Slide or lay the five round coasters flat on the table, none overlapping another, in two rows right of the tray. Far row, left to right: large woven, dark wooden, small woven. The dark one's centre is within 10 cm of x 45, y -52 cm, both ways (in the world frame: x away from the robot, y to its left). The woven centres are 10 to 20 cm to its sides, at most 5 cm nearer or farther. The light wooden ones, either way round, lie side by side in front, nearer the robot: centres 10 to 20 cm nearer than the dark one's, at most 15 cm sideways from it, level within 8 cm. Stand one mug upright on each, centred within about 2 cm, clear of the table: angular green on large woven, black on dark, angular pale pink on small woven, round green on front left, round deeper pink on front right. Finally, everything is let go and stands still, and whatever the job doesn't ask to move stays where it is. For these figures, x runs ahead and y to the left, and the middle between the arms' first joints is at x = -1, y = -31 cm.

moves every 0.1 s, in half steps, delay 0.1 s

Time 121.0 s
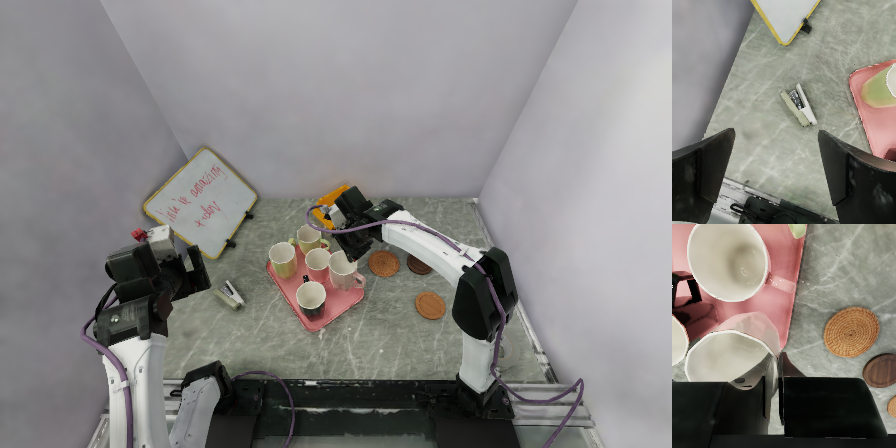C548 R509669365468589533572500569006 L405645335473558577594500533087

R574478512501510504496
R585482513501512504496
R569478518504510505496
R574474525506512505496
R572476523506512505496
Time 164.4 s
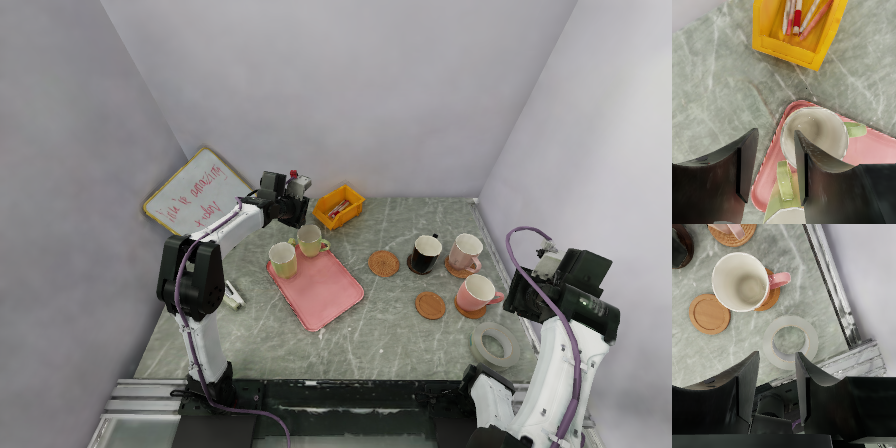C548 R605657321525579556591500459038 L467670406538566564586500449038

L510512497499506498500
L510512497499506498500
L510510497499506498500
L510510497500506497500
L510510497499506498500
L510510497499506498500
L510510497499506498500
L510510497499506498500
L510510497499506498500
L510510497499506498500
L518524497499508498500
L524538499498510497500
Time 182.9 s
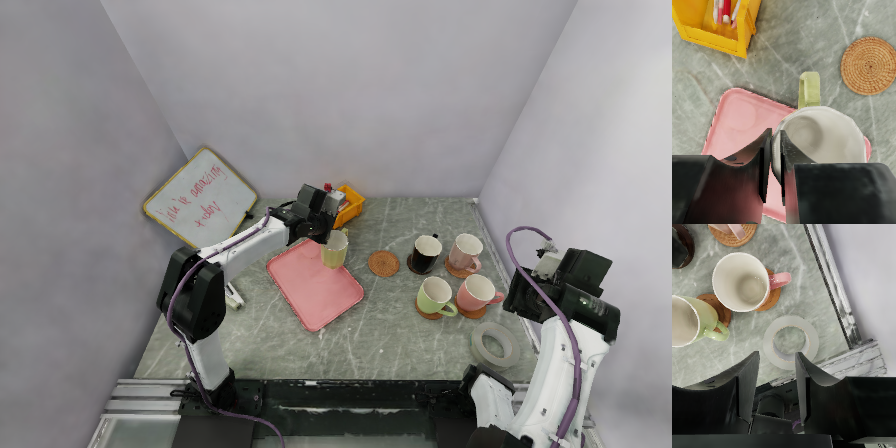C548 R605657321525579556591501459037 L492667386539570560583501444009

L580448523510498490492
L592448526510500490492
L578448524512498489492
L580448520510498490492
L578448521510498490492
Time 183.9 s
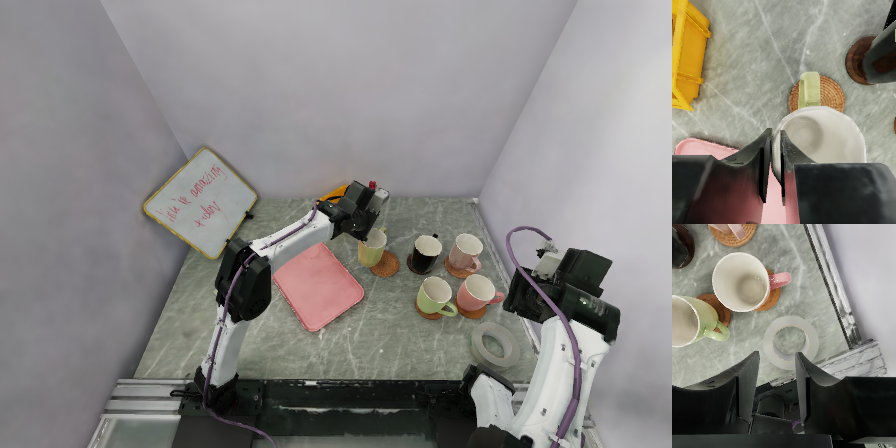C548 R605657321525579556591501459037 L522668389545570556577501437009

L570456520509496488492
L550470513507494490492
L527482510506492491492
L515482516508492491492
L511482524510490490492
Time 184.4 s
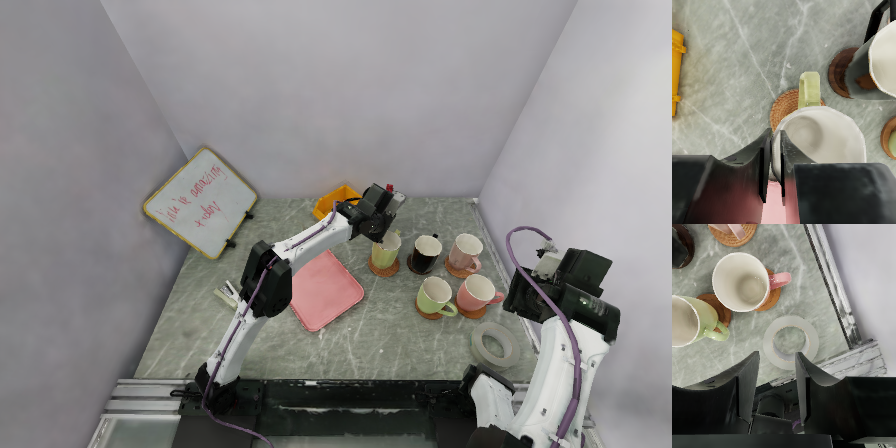C548 R605657321525579556591501459037 L533672389545571554576501435009

L506482525512490489492
L506488525512490486492
L504498522512490486492
L503490520512490486492
L507478520514492485492
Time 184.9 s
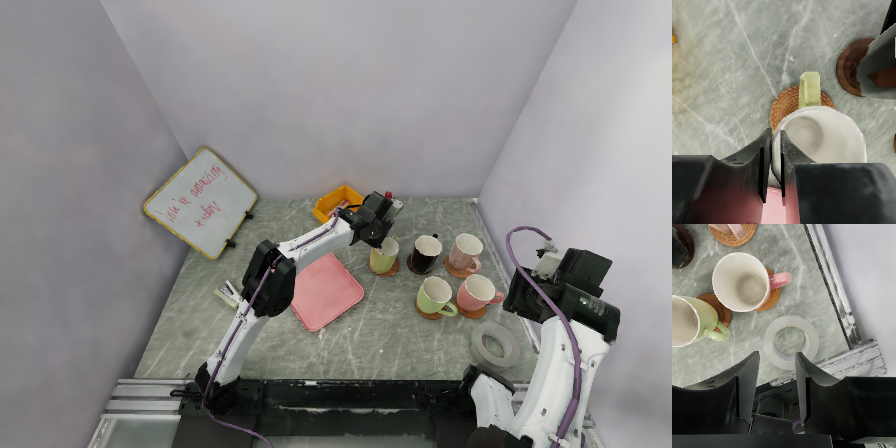C548 R605657321525579556591501459037 L532679390544571554576502436009

L501480514510492490492
L497486510507492492492
L494492505505494494492
L491498504504494495492
L488502501503494498492
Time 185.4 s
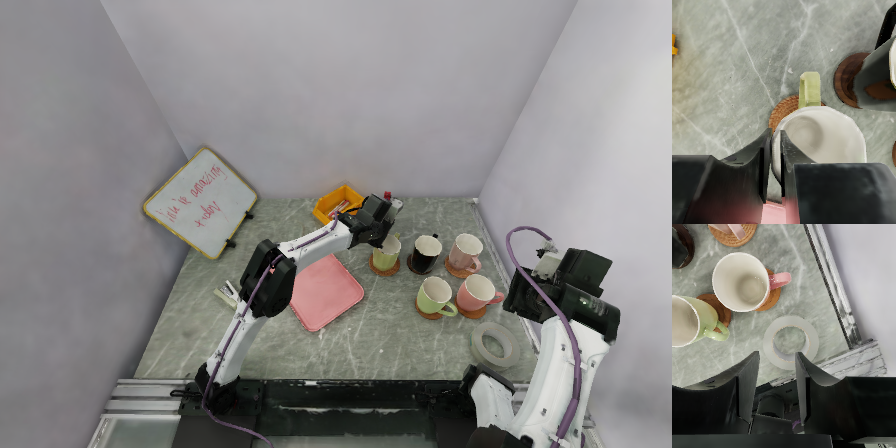C548 R605657321525579556591501459037 L534679391548567558577500436009

L488508501502494499492
L490508500500494500492
L488508501500494500492
L488508501498494501492
L488508501500494503529
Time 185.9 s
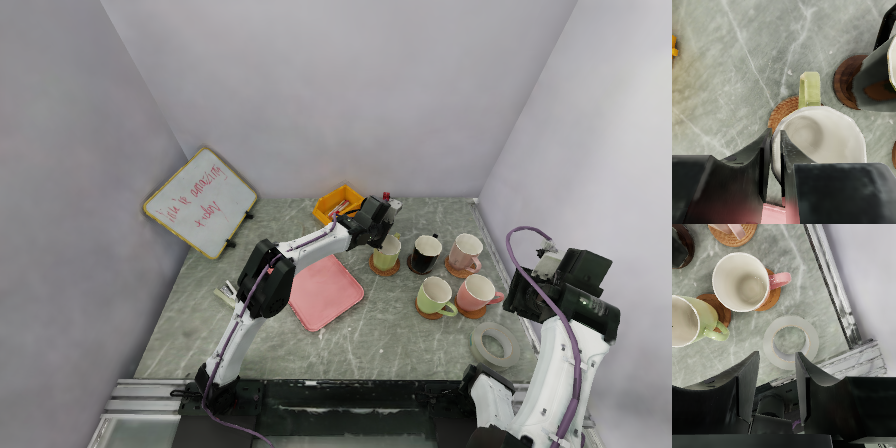C548 R605657321525579556591501459037 L534679391549565559577500436009

L487508500500494503529
L488506501500494503526
L488500504500494503500
L490494507
L492492506
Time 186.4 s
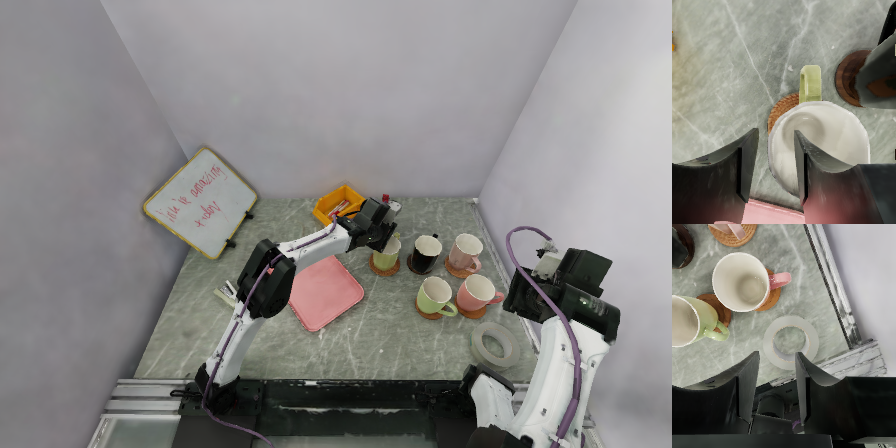C548 R605657321525579556591501459037 L533681391548566558577500436037

L492492506
L492492506
L492492506
L492492506
L492492506
L494494505
L495494504
L497494502
L497494502
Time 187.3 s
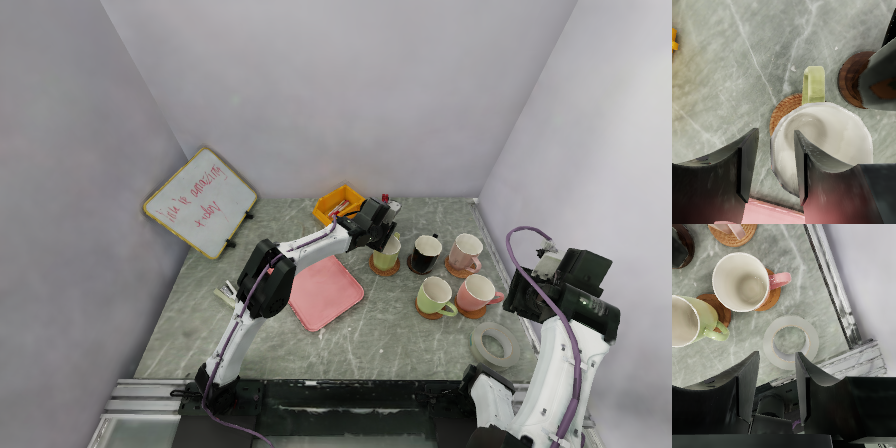C548 R605657321525579556591501459037 L533681391547566559578501438037

L498494501
L498494501
L500494500
L500494500
L502496499
L502496499
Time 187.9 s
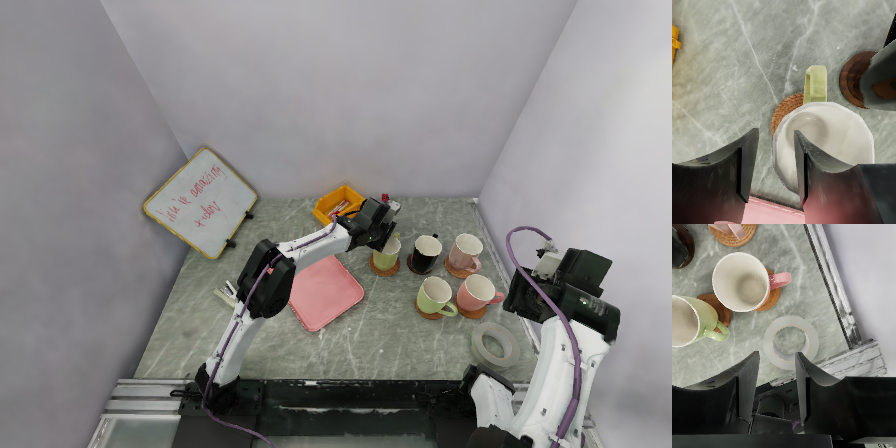C548 R605657321525579556591501459037 L532680391546566559579501438037

L503496500
L501496502
L501496502
L503496500
L503496500
L503496500
L503496500
L497474492
L490452483
L476412468
L466372455
L441350449502498496500
L453374461505498494500
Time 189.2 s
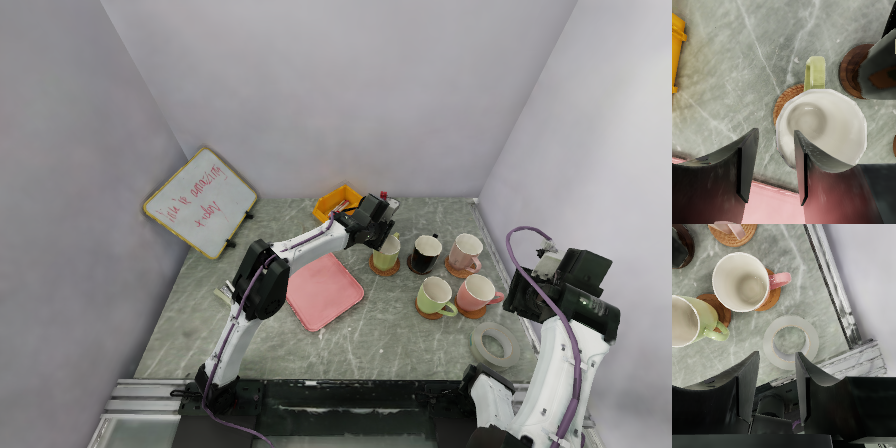C548 R605657321525579556591501459037 L529674388544568558579501439037

L440388463504496495500
L425442467499492498500
L404490469494490505500
L389508479492486506500
L416502488497488502500
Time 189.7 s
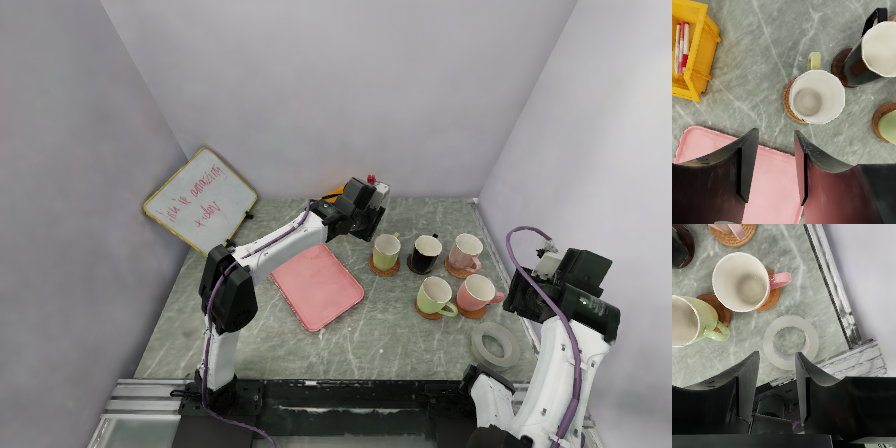C548 R605657321525579556591501459037 L518656382544566561581501441037

L423490491499490498500
L425484487500490497500
L411488485500490497500
L433484491502492496500
L431482492504492495500
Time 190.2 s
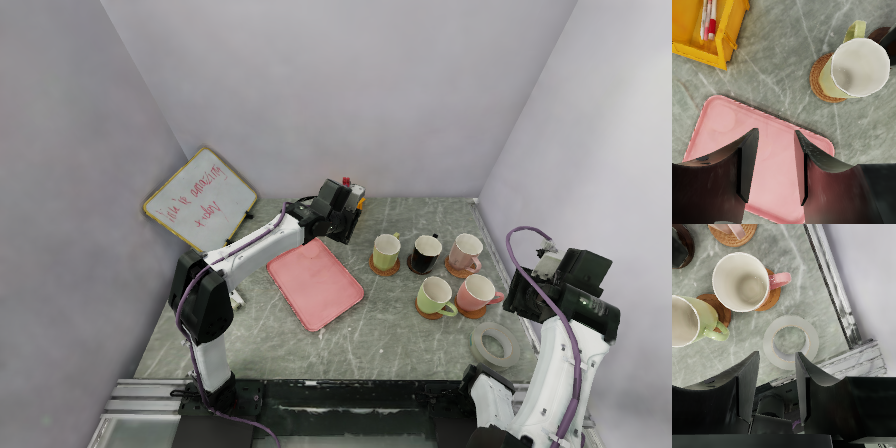C548 R605657321525579556591501459037 L501657381537569563586501448037

L433486491504494495500
L416496485500492497500
L436492491502494496500
L434486492504494495500
L433490488502496496500
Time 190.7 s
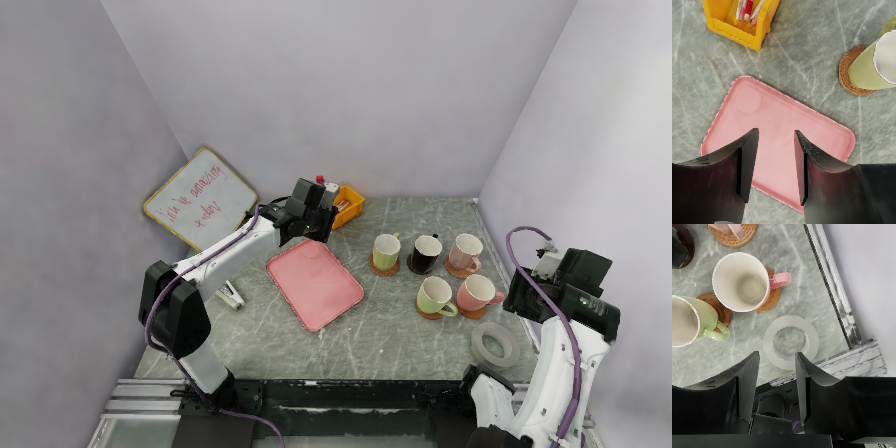C548 R605657321525579556591501459037 L486655380530568567590501457037

L420498483500496497500
L440496487
L439494486502500499500
L448498484500502500500
L444506479497502500500
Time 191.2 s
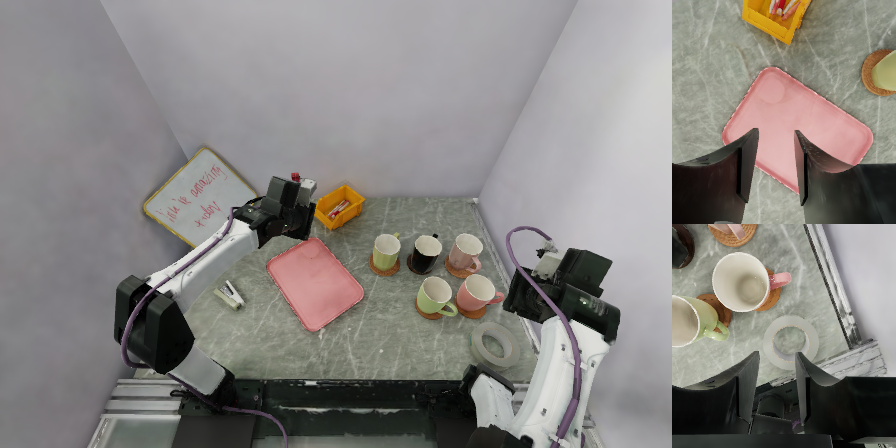C548 R605657321525579556591501459037 L473652380526567570593501465037

L446508481
L457508480497504500500
L470510480497506500500
L478512481496506501500
L481512482496506501500
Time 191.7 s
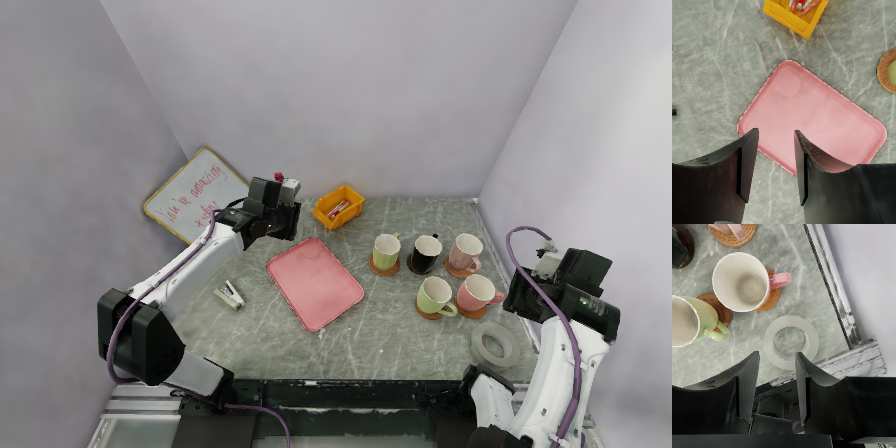C548 R605657321525579556591501459037 L463651379523567571595501469037

L482512483496506501500
L484512482497506500500
L484512482497506500500
L484512482497508500500
L491510484497508500500
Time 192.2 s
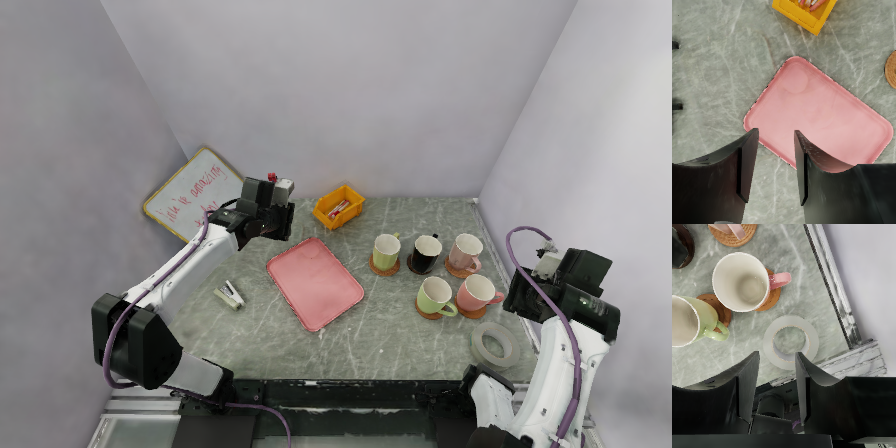C548 R605657321525579556591501459037 L459651379521567571596501470037

L496512485497508500500
L502514483497508500500
L504514485497510500500
L504514485497510500500
L504512485497510500500
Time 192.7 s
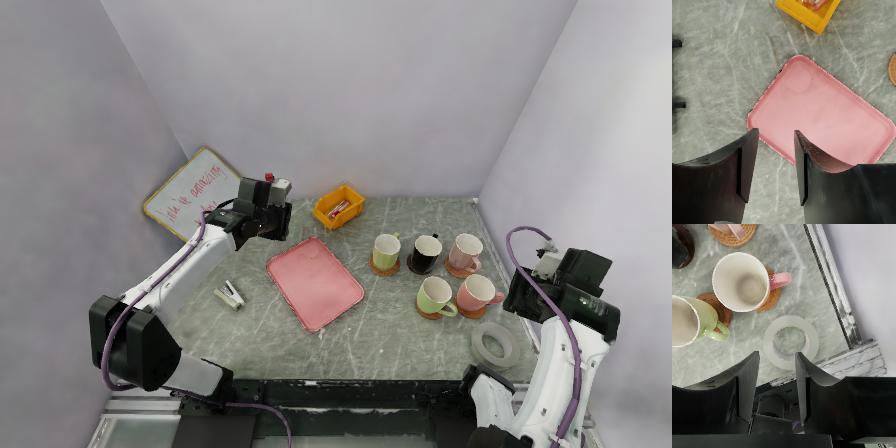C548 R605657321525579556591501459037 L457651379521567571596501471037

L504512485497508500500
L502512486497508500500
L502512486497508500500
L502510486499508498500
L503510488499508498500
L503510488499508498500
L503510488499508498500
L503510488499508498500
L503512488499508498500
L503510488499508498500
L503510488499508498500
L504510489499508498500
L504510489499508498500
L504510489499508498500
L504510489499508498500
L504508489499508498500
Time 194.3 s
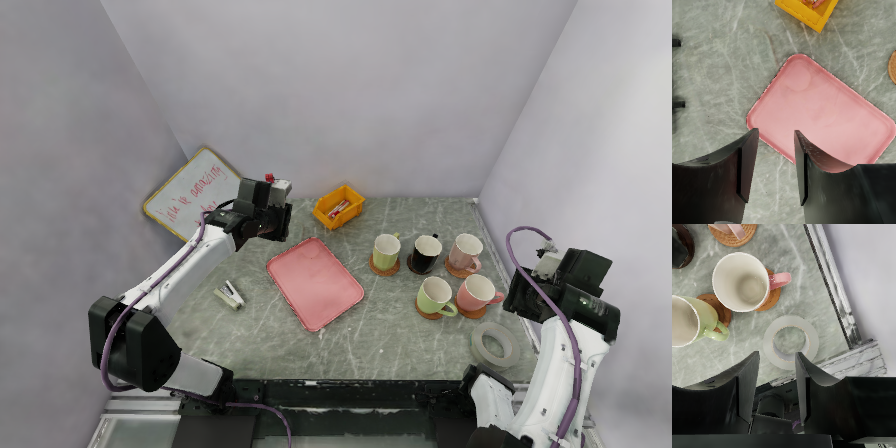C548 R605657321525579556591501459037 L457651378521568570595501470037

L503508490499506498500
L502502496
hold
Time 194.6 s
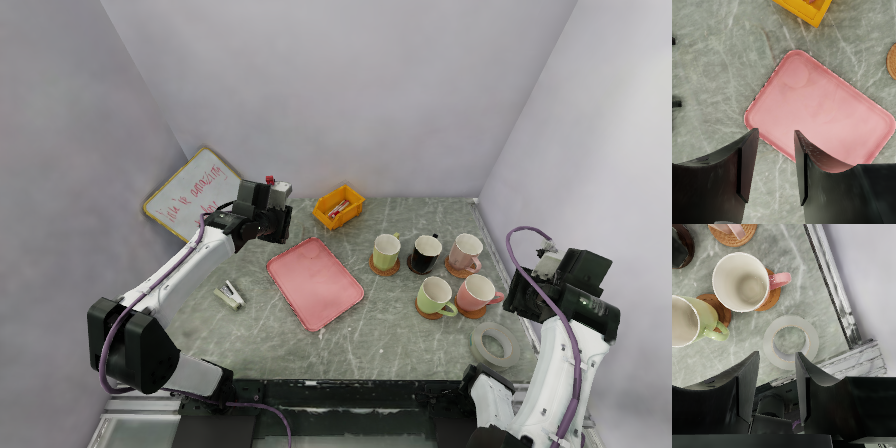C548 R605657321525579556591501459037 L458652377523568569595500468037

done
